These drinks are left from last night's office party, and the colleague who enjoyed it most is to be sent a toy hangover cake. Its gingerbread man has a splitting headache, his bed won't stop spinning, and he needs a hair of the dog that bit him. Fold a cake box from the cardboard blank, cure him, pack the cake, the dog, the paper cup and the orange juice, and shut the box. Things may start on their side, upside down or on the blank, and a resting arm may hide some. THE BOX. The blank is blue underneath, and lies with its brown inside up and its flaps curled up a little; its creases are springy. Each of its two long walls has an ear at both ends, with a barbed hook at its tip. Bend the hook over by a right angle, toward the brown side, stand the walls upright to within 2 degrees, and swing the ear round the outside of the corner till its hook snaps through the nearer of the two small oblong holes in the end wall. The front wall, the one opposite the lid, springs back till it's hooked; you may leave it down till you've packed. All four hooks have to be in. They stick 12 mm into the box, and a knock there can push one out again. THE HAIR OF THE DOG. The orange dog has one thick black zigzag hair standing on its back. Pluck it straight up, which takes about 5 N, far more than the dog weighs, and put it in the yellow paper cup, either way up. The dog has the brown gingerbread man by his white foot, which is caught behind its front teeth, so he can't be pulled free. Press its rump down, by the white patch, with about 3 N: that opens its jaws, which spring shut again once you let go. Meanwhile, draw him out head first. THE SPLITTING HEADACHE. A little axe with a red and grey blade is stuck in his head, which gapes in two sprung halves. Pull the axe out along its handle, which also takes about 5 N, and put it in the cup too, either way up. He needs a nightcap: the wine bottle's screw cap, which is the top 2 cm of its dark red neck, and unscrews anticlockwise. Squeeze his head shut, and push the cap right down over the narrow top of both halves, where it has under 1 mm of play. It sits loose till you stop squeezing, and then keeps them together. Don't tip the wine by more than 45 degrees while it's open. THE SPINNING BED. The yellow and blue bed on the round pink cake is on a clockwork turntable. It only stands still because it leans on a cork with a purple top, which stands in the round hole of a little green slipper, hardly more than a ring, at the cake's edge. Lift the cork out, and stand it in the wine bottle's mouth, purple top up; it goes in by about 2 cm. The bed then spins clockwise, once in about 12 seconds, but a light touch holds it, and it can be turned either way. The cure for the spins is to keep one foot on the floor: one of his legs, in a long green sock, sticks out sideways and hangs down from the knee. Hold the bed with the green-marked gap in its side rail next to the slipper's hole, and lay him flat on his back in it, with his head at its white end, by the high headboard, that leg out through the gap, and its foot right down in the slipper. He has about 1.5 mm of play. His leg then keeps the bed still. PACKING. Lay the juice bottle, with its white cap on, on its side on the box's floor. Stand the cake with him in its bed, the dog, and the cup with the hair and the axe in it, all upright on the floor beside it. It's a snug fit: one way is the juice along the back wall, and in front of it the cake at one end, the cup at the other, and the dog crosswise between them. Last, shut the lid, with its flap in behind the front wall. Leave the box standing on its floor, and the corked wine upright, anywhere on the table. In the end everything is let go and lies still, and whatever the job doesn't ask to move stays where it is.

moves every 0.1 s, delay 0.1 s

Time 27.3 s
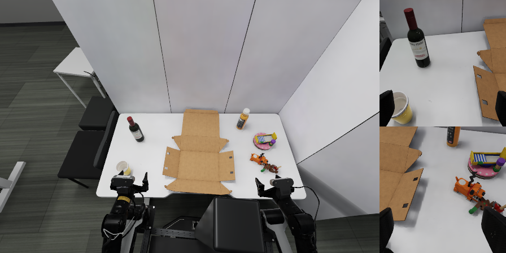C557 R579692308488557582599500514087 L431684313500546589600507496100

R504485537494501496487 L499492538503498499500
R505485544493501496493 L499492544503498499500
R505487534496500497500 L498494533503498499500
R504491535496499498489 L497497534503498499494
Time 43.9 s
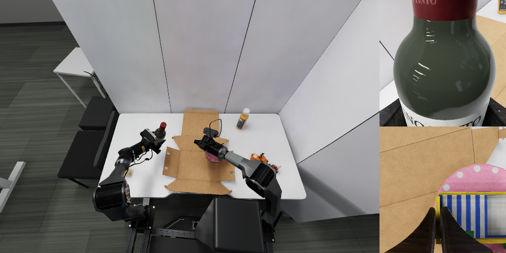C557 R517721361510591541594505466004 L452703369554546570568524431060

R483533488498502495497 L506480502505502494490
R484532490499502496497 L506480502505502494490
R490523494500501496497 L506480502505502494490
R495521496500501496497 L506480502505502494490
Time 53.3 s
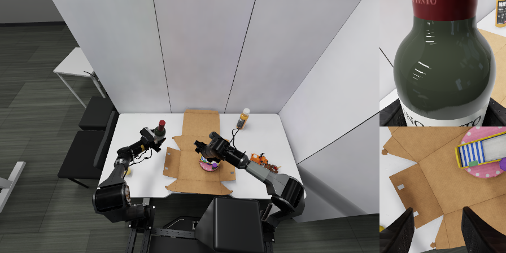C557 R508694339472590534575542450047 L454697369558541571568523431060

R495460489503499515500 L516511492501505503490
R493473495503498510500 L520515490501507504490
R492484499504498506500 L525518488501508505490
R492488501504498505500 L531522486502511507490
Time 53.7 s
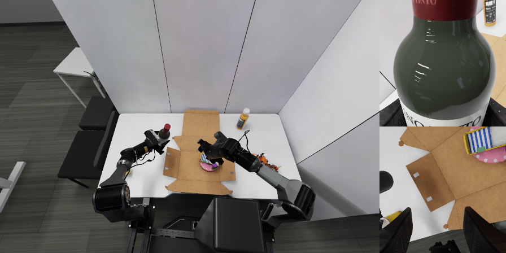C557 R508685335463586534569550448049 L460699366562540567562528426060

R492488501504498505500 L533524484502511508490
R492487501504498505500 L533525484502512508490
R492486501504498505500 L533524484502511508490
R492486501504498505500 L533524484502512507490
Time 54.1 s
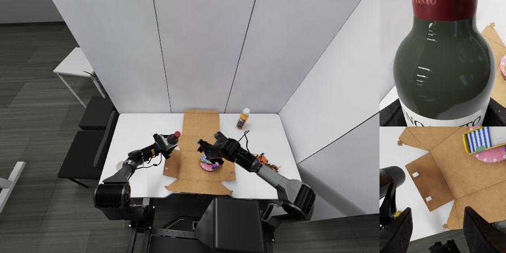C557 R508686335463586534569550448049 L471705362568543560549535420060

R492486501504498505500 L533524483502512507490
R492486501504498505500 L522518488501508505490
R492486502504498505500 L520517488501507505490
R493487502504498504500 L519516488501507505490
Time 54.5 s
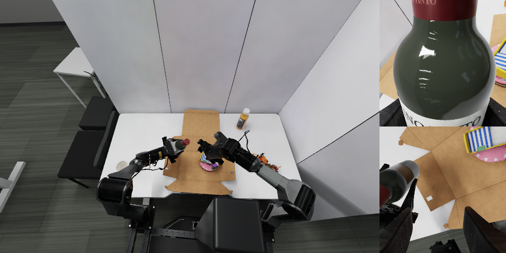C557 R508685335462586534569551448049 L480710358572545553537540416060

R494490501503498503500 L520517487501507505490
R495491501503498502500 L515514489500506504490
R495491501503498502500 L512513490500505504490
R495491501503499502500 L511512491500504503490
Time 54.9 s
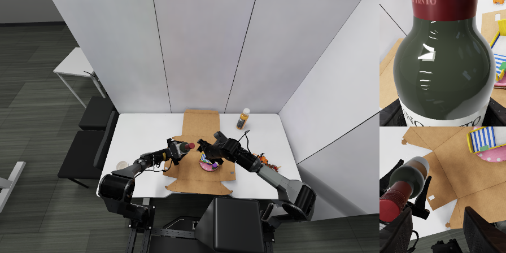C557 R507685335461585535569552449049 L485713356573547550530543415060

R496491501503499502500 L511511491500505503490
R496491501503499503500 L510510491500505503490
R496492502502499502500 L509510491500504503490
R496492502502499502500 L510509491500504503490
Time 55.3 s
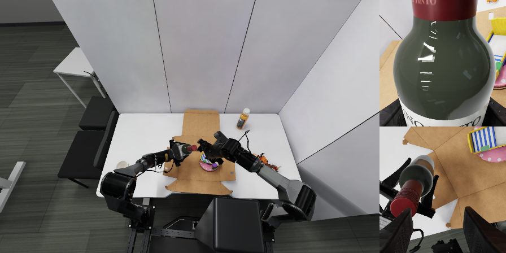C557 R507684335460585535568553450049 L488715354574548547526544414060

R496493501502499502500 L510509492500504503490
R496494500 L508508492500504503490
R496494500 L505506494500503502490
R496494500 L503504495
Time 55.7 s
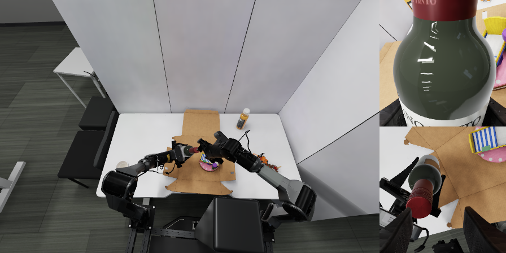C557 R507684335460585535568553450049 L490717353574550546523545414060

R496494500 L503504496
R496494500 L503504496
R496494501 L502504496
R497495501 L502503496
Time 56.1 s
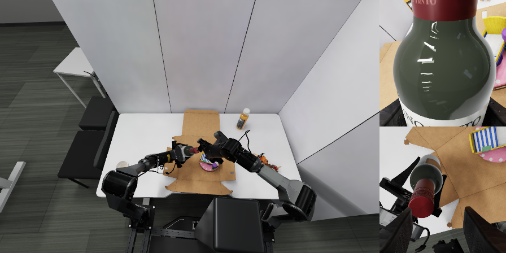C557 R507684335460584535568553450049 L490717353574550546523545414060

R498496501 L502503496
R499498500 L502503496
R499498500 L502503496
R499498500 L502503495
R499498500 L502503496
R499498500 L502503496
R499498500 L502503496
L502503496
L502503496
L502503496
L502503496
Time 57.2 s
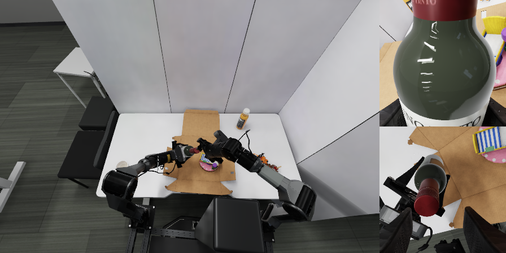C557 R507683336459584536568555451049 L490717352574550545522545414060

L501502497
L501502497
L500502497
L500502497
R493504504 L500502498
R488507507500499501500 L500502497
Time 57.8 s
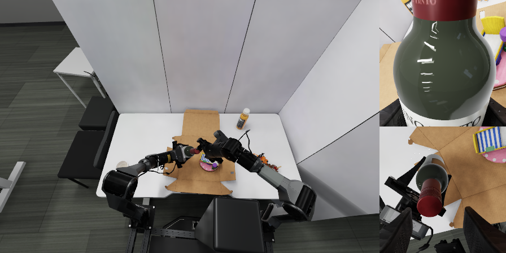C557 R507683336459584536568555451049 L491717352574550545521546414060

R485510508 L500502497
R486513508 L500502497
R489512506498500500500 L500502498
R492511505 L500502498
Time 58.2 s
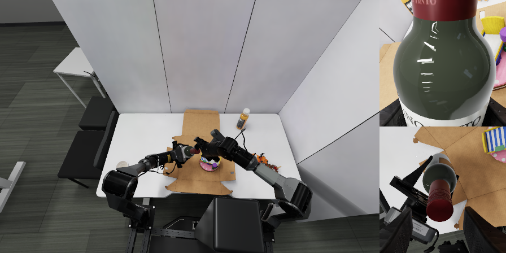C557 R503684338457583537567556452049 L491717352574550545521546414060

R494511504 L500502498
R495512505 L500502498
R495513505 L500502498
R496514505 L500502498
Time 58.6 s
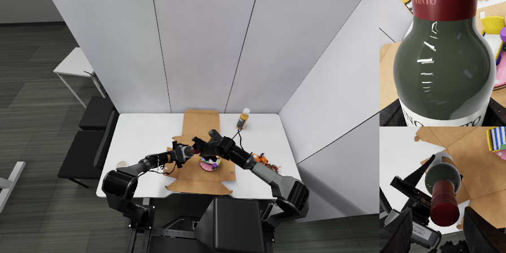C557 R500685339456582536567557452049 L491717352574550545521546414060

R497513504 L500502498
R499511502 L500501498
R500510502
R500509502
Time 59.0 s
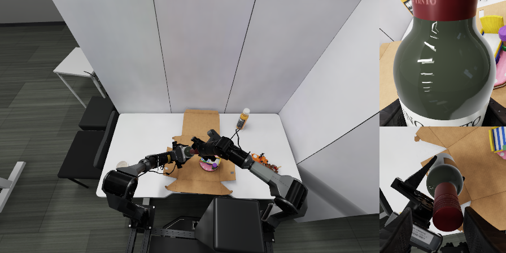C557 R499687340456582536567557452050 L491718352574550545521545413060

R500509502
R500509501
R500509501
R500509502
R500509502
R500508502
R500509502
R500508502
R500508502
R500508502
R500508502
R500508502
R500507501
R501505501
R501504500
R501503499
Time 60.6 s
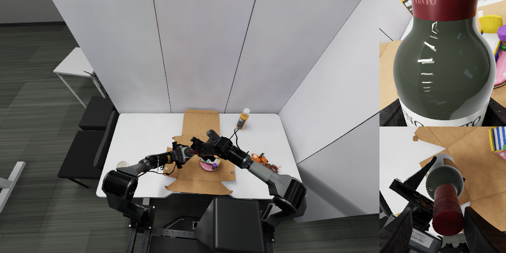C557 R499688340456583536567556452050 L491718351574551544521545413060

R501503499
R502503499
R502503500
R502503500
R502502499
R502503499
R503504498
R504506498
R505507497
R506506497
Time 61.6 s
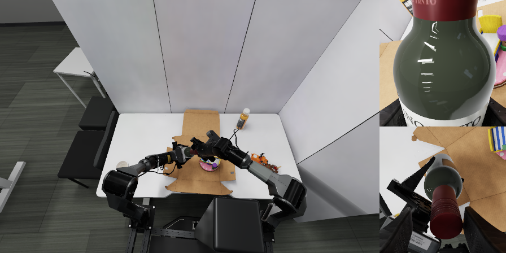C557 R499689340456583535567556452050 L491718351574551544521545413060

R505503498
R504499498
R504497499500500500492
R504497499500500500492
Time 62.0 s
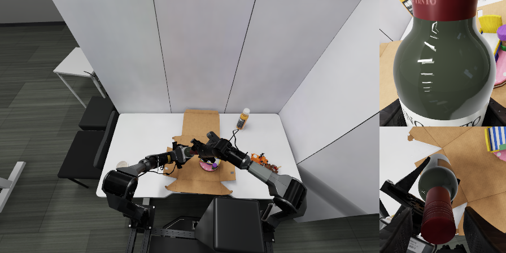C557 R499691339457583535568555451048 L491718351574551544521545413060

R504498499500500500485
R504497499500500500485
R504498499500500500485
R504498499500501500485
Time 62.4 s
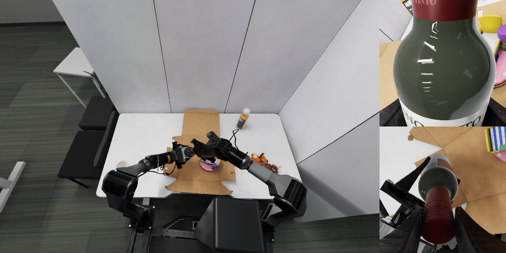C557 R500691339457583535568555452030 L491718351574551544521545413060

R503497499500501500485
R503497499500501500485
R503497499500501500492
R503497499500501500492
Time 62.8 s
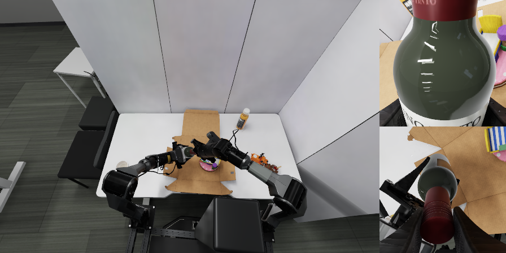C557 R500691339457583535568555452028 L491718351574551544521545413060

R503497499510482493492
R504497499521463485490
R503498499530447478490
R503498499534440475490
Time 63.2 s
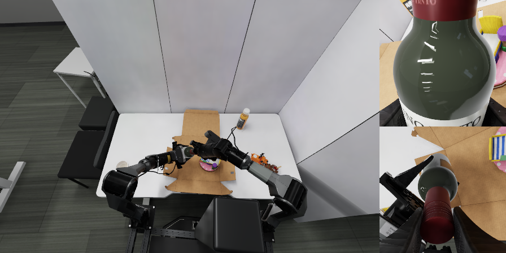C557 R500691339456583535580553473028 L491718351574550544521545413060

R503499499534438474490
R503499500534439474490
R503499500534440475490
R503499500533441475490
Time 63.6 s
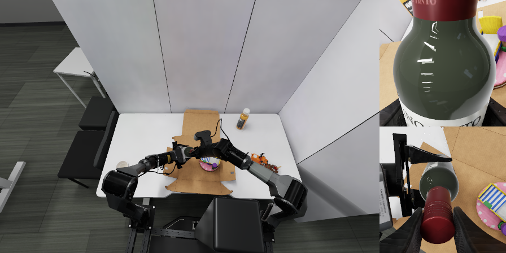C557 R500691339455583533584526548028 L491718351574550544521546413060

R503499500534441475490
R503500500534441475490
R503501500534440474490
R502502500534440474490
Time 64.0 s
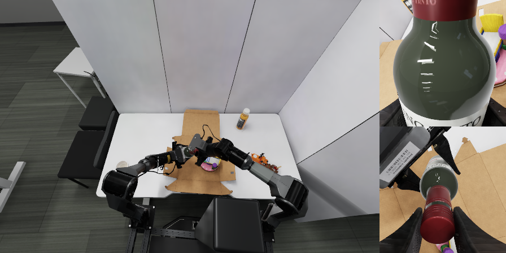C557 R501690340455583532536483592028 L490718352574551545521546414060

R502502500533441474490
R502502500533441475490
R502501501533441475490
R502501501533441475490
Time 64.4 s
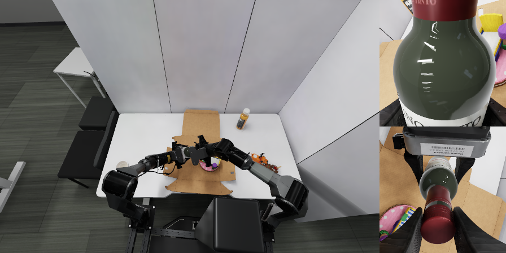C557 R501690340456584532465451580028 L490718352574551545521545413060

R505494498523460483490
R509487495512479490490
R512481492503494496490
R515476491
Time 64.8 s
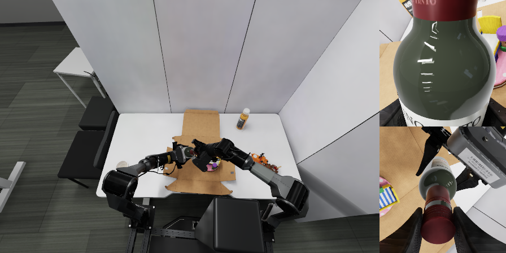C557 R501689339457585532428447544028 L491718351574550544521545413060

R512481494 L498501502
R508489497 L498501502
R505495499 L498501502
R504496500 L498501502
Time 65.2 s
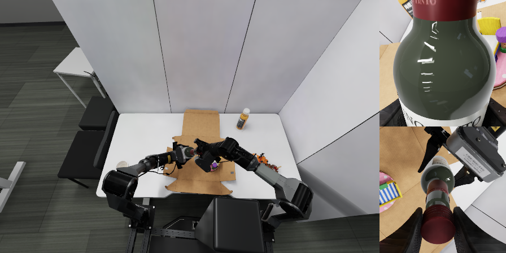C557 R504684337458585531427447543028 L491718351575550544520545413060

R503496500 L498501502
R503496500 L498501501
R503496500 L498501502
R504497500 L498501502
R504497500 L498501501
R503497500 L498501501
R503497500 L498501501
R503497500 L498501501
R504497500 L498501502
R503497500 L498501501
R503497500 L498501501
R503497500
R503497500
R503497500
R503497500
R503497500
R502498501
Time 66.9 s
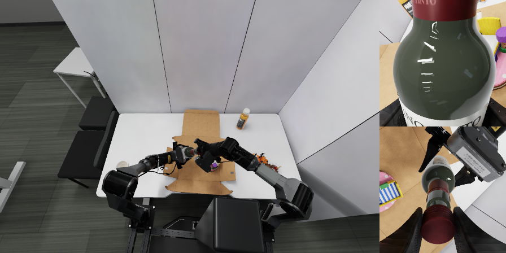C557 R504684337458585531427448543028 L491718351575550544520545413060

R501498501
hold
hold
hold
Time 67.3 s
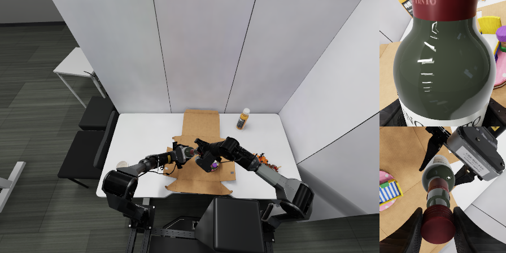C557 R504683337458585532427448543028 L491718351574550544520545413060

hold
R512509507499505499490 L491497506500496498490
R522518512497509498490 L482494511500491496490
R530526516495513497490 L474492515501487494490
R523522513496510498490 L480493511501490494490
R524522512496510499490 L481492510501491494490
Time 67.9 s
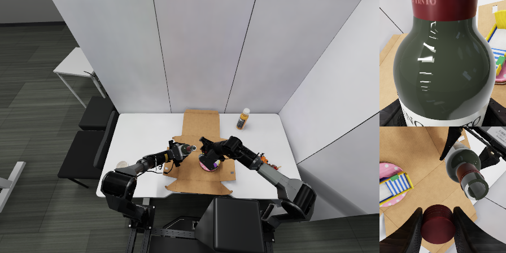C557 R511688340463587532430451552028 L485717356571549551530544416060

R527523512496511499490 L479491510501490493490
R531527513495514498490 L476489512501488492490
R523521509495511499490 L481491509501491494490
R524522508495511499490 L481491510502491494490
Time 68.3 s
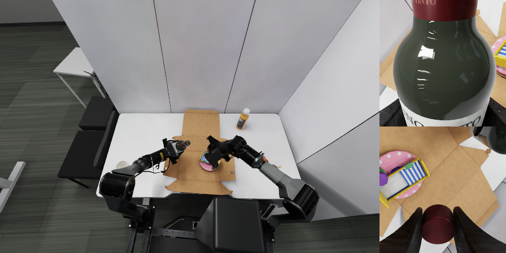C557 R521694344469590532436455563028 L478715360566545560543543421060

R528524507495511499490 L480490510502490493490
R533528507494513498490 L477489512502488492490
R525522505495510499490 L481490509502491493490
R525522503495511499490 L480490510502491494490
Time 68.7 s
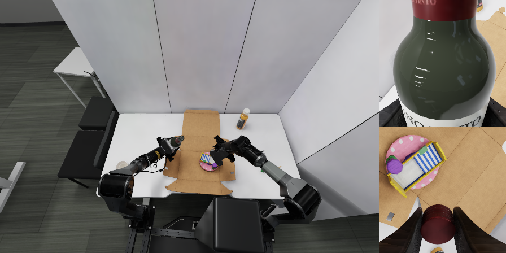C557 R531701346476592531444461573028 L471713365560541568554541427060

R528524501495512499490 L479490511502490493490
R534528501494514499490 L475489513502488492490
R525522500495511499490 L482490510502491493490
R526522499495511499490 L480492511503490493490
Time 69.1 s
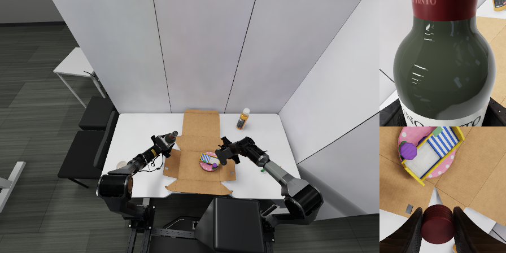C557 R540708347481594528453466582028 L463711369553538575565539435060

R528523497495512499490 L477492513503489492490
R534528496494514498490 L473493516503488492490
R525522496495510499490 L479496512502491494490
R525522493495510499490 L478497514502491494490
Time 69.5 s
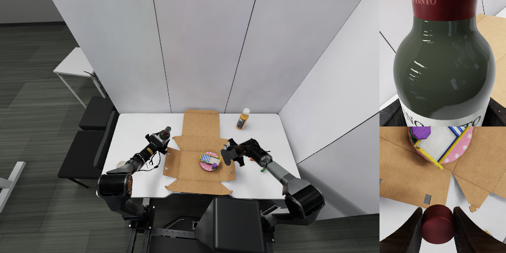C557 R550715346486596525464472589028 L455710373545534582575535444060

R527524491494511499490 L474496517503490493490
R532528488493514499490 L469496521504488492490
R522521491495510499490 L477495516504491494490
R522521489494510499490 L476495516504491495490
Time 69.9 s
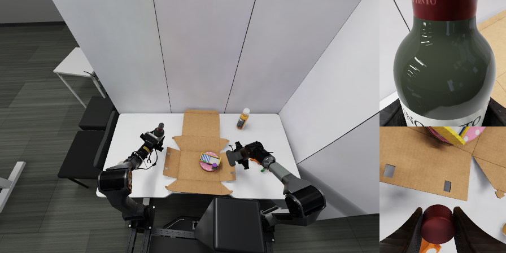C557 R559722343491598520475478594028 L447711378536533587584530454060

R525524486494511499490 L473496518504490494490
R530529483492514499490 L468497522505488493490
R530530479491514499490 L463497524505486493490
R529530476490514499490 L462497524505485493490
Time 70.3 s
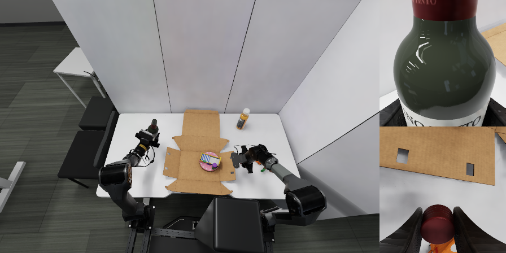C557 R567728339494599515488485598028 L438713384526531591590525465060

R527530474490514499490 L463496523505486493490
R524532475490513499490 L463496523505486493490
R522533475490513499490 L462496523506486493490
R519532477491511499490 L464496522506487493490
